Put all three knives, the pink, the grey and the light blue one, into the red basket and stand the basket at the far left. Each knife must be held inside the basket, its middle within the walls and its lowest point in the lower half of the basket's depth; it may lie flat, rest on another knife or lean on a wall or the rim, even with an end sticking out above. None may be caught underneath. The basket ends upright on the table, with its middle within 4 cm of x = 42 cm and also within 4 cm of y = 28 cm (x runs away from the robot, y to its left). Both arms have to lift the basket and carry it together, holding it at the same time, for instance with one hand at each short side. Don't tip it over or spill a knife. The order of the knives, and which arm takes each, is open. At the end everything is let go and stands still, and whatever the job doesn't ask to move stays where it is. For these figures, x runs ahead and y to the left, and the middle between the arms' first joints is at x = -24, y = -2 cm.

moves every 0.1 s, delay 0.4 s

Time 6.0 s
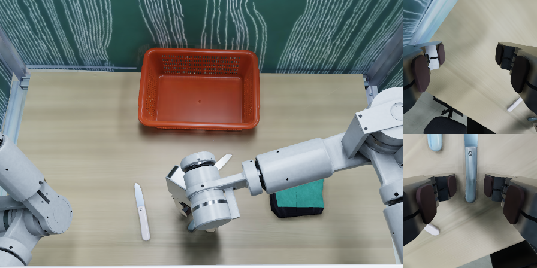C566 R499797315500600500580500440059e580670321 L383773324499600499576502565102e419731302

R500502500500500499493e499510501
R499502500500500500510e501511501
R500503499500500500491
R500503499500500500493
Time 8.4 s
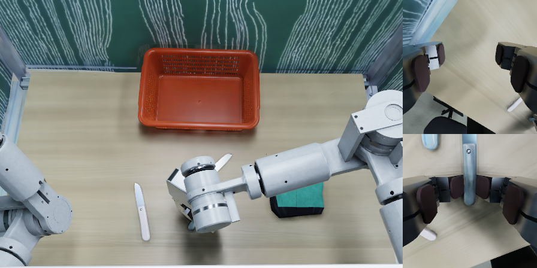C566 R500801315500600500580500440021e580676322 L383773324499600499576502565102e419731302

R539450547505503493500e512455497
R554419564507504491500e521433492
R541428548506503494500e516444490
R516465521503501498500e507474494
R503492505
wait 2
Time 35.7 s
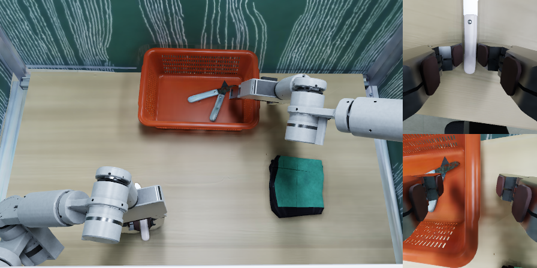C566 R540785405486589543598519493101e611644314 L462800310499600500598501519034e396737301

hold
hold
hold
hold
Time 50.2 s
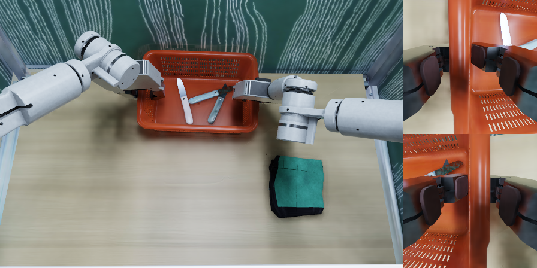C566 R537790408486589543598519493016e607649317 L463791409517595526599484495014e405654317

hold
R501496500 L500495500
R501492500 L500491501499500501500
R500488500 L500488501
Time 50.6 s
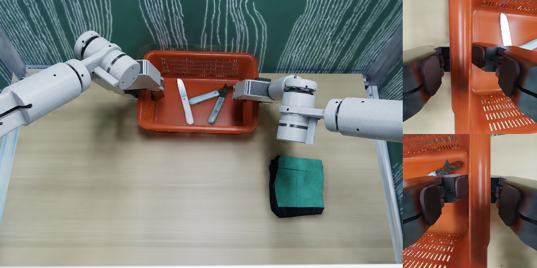C566 R537790408486589543598519493016e607648317 L463791409517595525599484495015e405654317

R500486501 L501488500
R500485501 L500486500
R500486501 L500486500
R500489501 L500489500
R500495500 L500495500
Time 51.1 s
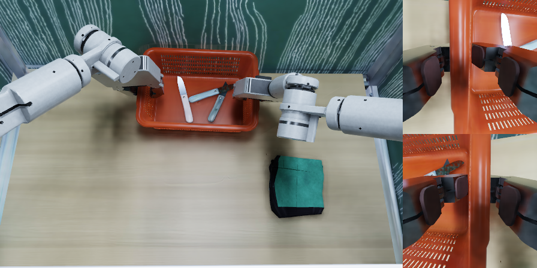C566 R537787408486589543598519493016e608647316 L463787409516596525599485495015e406653316

hold
hold
hold
hold
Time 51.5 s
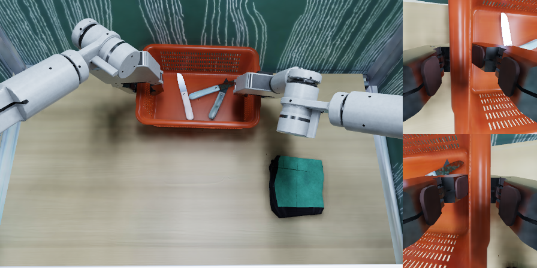C566 R537782408486589543598519493016e608644315 L463782409516596525599485495015e405651316

R496496499500499500500 L496497498
R491492498 L492494495501499501500
R490491498500499501500 L490492495
R493494499 L493494497
R493497499 L492497497500499501500
R489498498500499501500 L489498495
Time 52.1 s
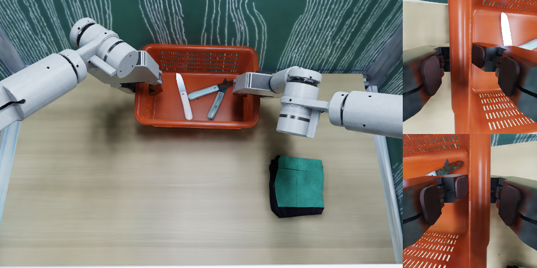C566 R536781407486589543598519494016e608643315 L462781408516596524599485496016e404649315

R487498497500498501500 L488497494500499502500
R487498497 L487497494
R490499497500499501500 L490498495501499501500
R490500498 L490499495
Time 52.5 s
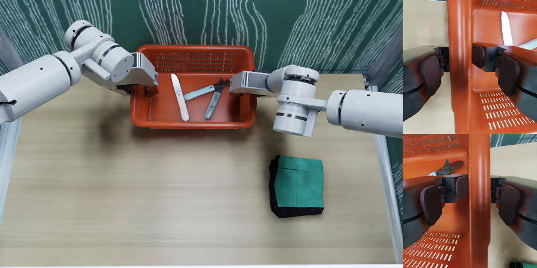C566 R533779406484589542598520495016e607643314 L459779406514596525599486497015e402644314

R489500498500499501500 L488499494500499502500
R488500497500498501500 L487499495
R487500497 L487500495500498501500
R489500498 L489500495
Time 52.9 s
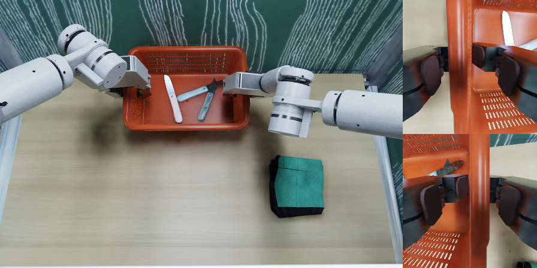C566 R528778406482589542598521497016e606643315 L454779404512596526599488498015e401640312

R489500498500499501500 L489499495500499502500
R488500498 L488500495
R487501498500499501500 L487500495500499501500
R487500498500498502500 L487500494500498502500
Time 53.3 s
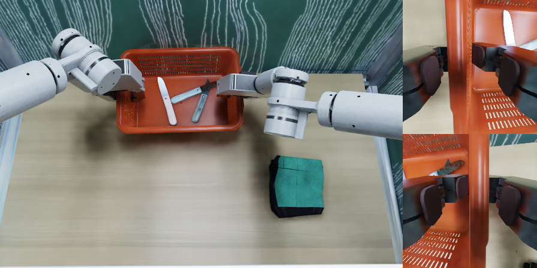C566 R523777404480589542598522499016e604643315 L449779401510596526599490501015e399636310

R489500498 L489499495
R490500499 L489499496
R488500499500499501500 L489500495500499501500
R486500498 L487500495500498502500
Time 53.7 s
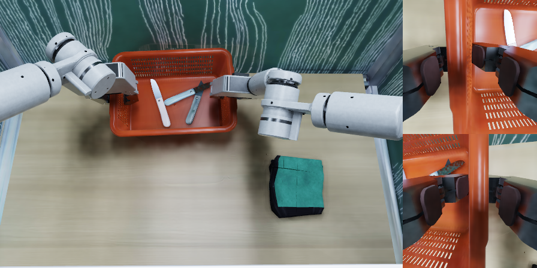C566 R518778404479588542597523501016e602643315 L445779399508596526600492502016e398634309

R487500498500499501500 L487500495
R490501498 L489500496500499501500
R490501499500499501500 L489499496
R487500499 L488500495500499502500
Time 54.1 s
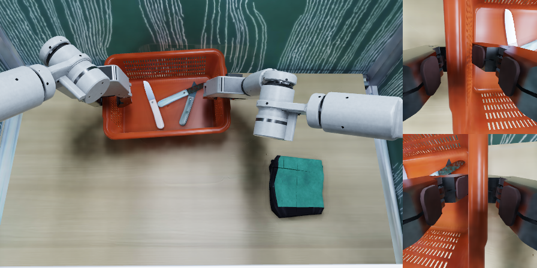C566 R513777403476588541597525503016e600644316 L439779396505596526600494505016e397631307

R486500499499499501500 L487500495
R486500499 L487499496500498502500
R489500499500500501500 L489499497
R489500499500499502500 L489500497
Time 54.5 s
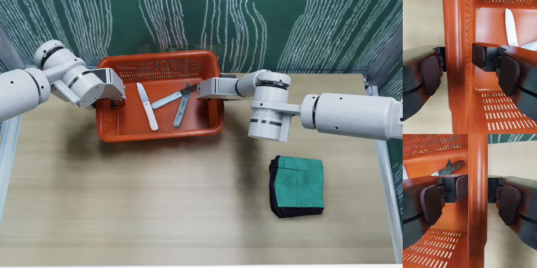C566 R508778402474588541597526505016e598645316 L434779394503597526600495506016e396628305

R488500499 L487500496500499501500
R486500499500499501500 L487500495499498502500
R486501499500498501500 L487500495
R490500500 L490500497500499501500
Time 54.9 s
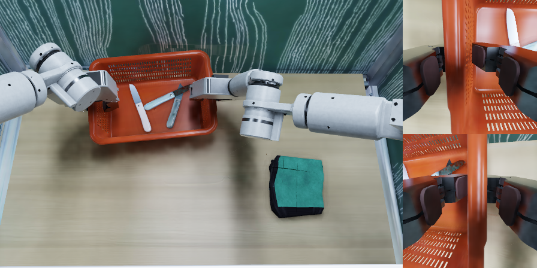C566 R503777402473587540596527507016e595647317 L429779392500597526600498508015e397626304

R489500499 L489500497
R487500499500499501500 L487500496500499502500
R486500500e497509503 L487500496500498502500
R486501500499499501500 L487500496
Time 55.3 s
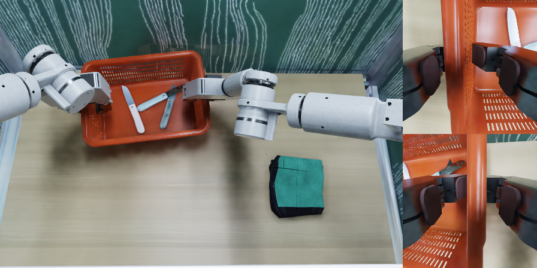C566 R497777402470587539595528509016e593649318 L424779391498597525599500510016e396625303

R490501499 L490500497500499501500
R490500500500499501500 L490499498
R487500500500499502500 L487500497500499502500
R486500500500499502500 L486500496500498502500
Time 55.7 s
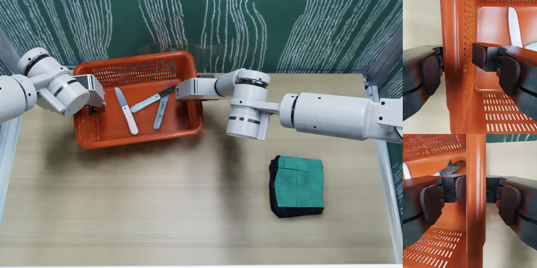C566 R492777401469587539595529511016e591651318 L419779389495597525599502513016e395623302

R485500500500499501500 L486500496499498502500
R489501500 L490500498
R489500500499499501500e496511503 L490500498
R487500501e497512503 L488500497500499501500
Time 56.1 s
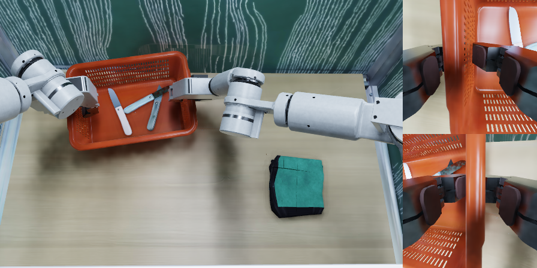C566 R487778401467586538594531513016e589653319 L414779388493597525599503514015e395622301

R485500501499499502500 L486500497500498502500e506496497
R486501500 L487500497e506497497
R490501500500499501500 L490499498500499501500
R488500500 L489499498500498502500
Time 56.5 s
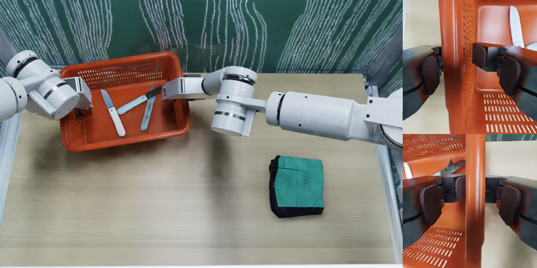C566 R482778401465586537594532514016e586656319 L409779386491597524599505516015e394621300

R487500501500499501500 L488500498
R486500501e494513502 L487500498499499502500
R485500501499499501500e493515502 L486500497
R487500500 L490500498500499501500
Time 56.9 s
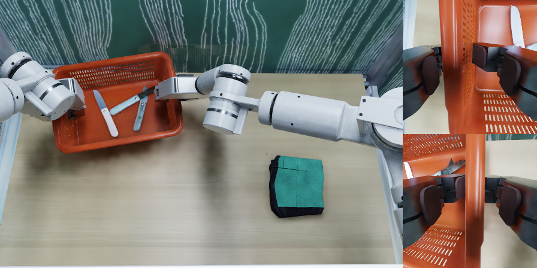C566 R476778402463586536593533516016e584660320 L404778386489596524598507518015e396620299

R489501500499499501500 L490500498
R487501501500499501500 L488501498500498501500
R486502502500499502500 L487501498499498502500
R485501502 L486501498
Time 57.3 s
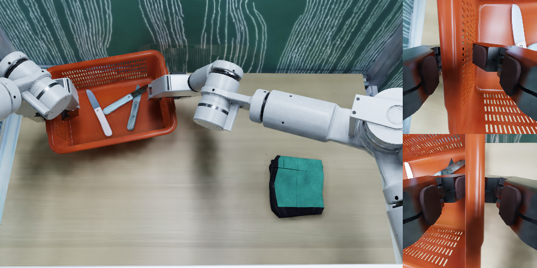C566 R472778402462586535592534518016e581664320 L400778385486596523598509520015e396620299

R489500501499499501500 L490501499500499501500
R489504500e493515500 L490503499e507501500
R489506502e492518500 L490506499500499502500
R486508500499499501500 L488507498
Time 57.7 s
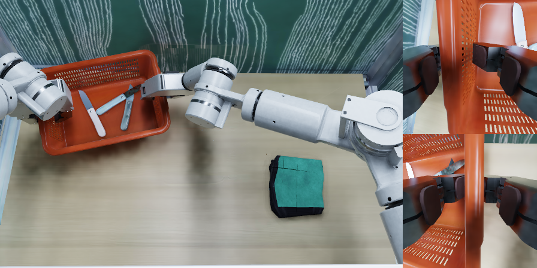C566 R466778403460585534591535520016e577667320 L394778384484596523597511522015e395619299

R488507500 L490506498499499501500e499503503
R490507501500500501500 L491508499
R491510501500499501500 L493510500500499501500
R492511501 L493511499
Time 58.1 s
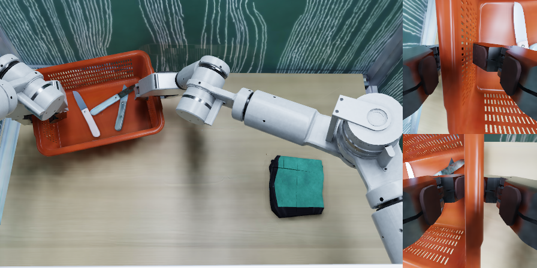C566 R461780404458585533591536521016e572672320 L389780383481596522596513523015e397620299

R493512500 L493512498
R493513500499500501500e494517498 L493513499499499501500
R494513501e495519498 L494513499
R496510499 L497510499
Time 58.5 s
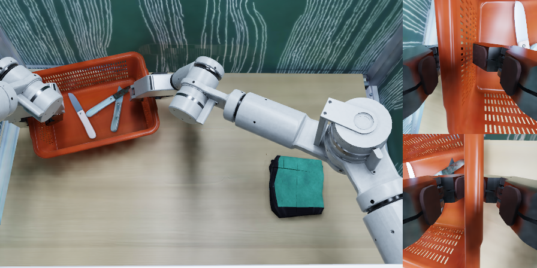C566 R457783405457584532590537523016e568676319 L386783383480596521596514525015e398622301

R498507498 L499506499
R500503499500500500532 L500503500500500500533
R500500499500500500532 L500500500500500500533
R502496500500500500537 L500496500500500500537
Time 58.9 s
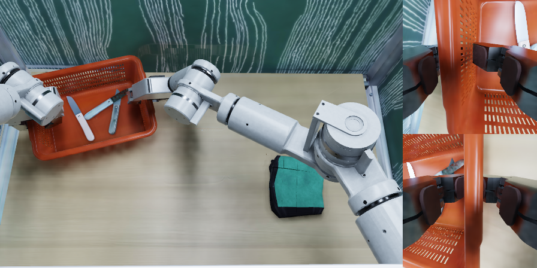C566 R455788405456584531590538523016e565682318 L384788383479596521595515526015e399624303

R502494499500500501526 L500494500500500500526
R504491498500501501537e512501504 L500491500500499500537
R506489497500501500528e511500504 L500488500500499500528
R503493499500500500509 L500493500500500500509
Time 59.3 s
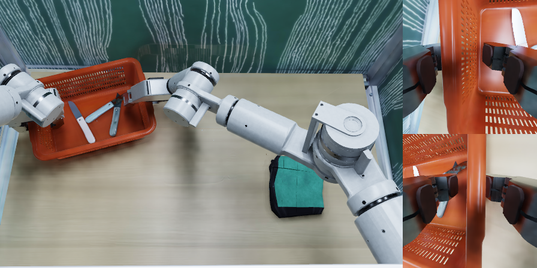C566 R454789404456584531589539523058e565683318 L383789383479596520595516525059e399625303

R503492498 L500492501
R504489497 L500489500
R505487498 L500486500
R505487498 L500486500501500500505
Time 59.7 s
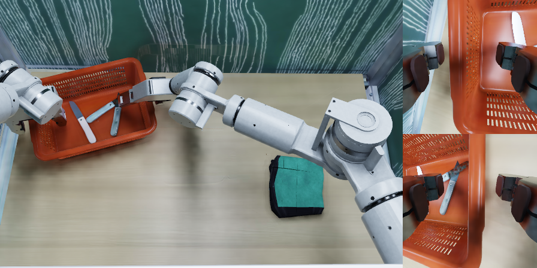C566 R455786403456584531589539523101e569682319 L383786382479596520595516526102e398623302

R506487497 L500487501
R505487498 L500488500
R505488498e507499502 L500488500
R505487497e508499502 L500487501
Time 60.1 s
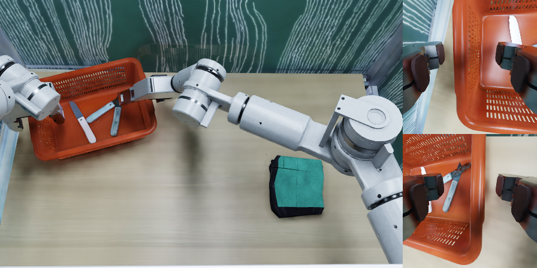C566 R456782402455584531589539523101e572680320 L383782382479596520595516526102e397621300

R505487497 L500487501
R505487498 L500487500
R505487498 L500486500
R504488497 L501488501
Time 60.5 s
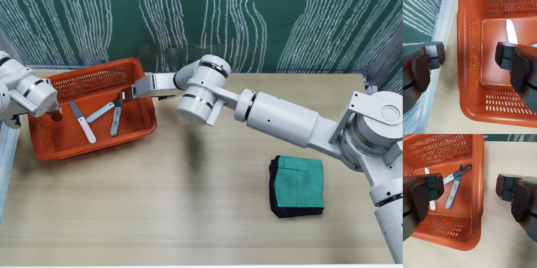C566 R459775401456584531589539523101e576677321 L383776382478595521595516526102e396618298

R503493499 L501494501
R501498500
hold
hold
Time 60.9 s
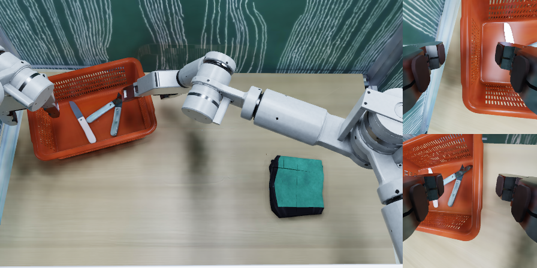C566 R461770399456584531589539523101e579675321 L383771382478595521595516526102e395616296

hold
hold
hold
hold
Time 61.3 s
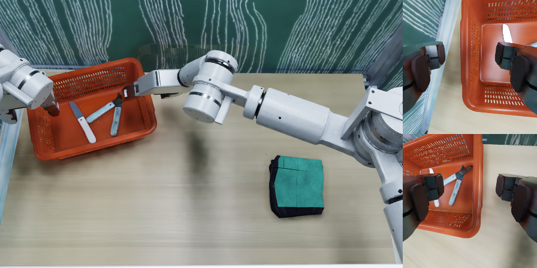C566 R461769399456584531589539523101e580674322 L383770383479595521595516526102e394615295

hold
hold
hold
hold
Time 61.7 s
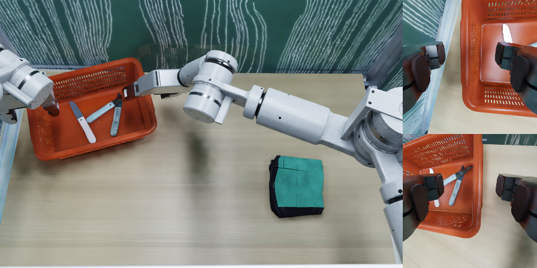C566 R461769399456584531589539523101e580674322 L383770383479595521595516526102e394615295

hold
hold
hold
hold
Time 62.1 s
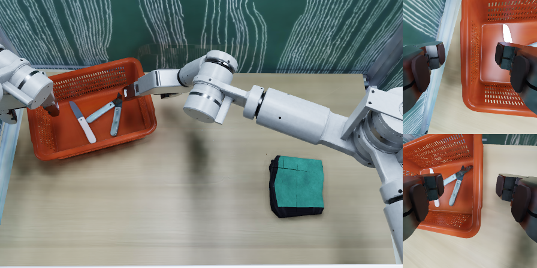C566 R461769399456584531589539523101e580674322 L383770383479595521595516526102e394615295

done
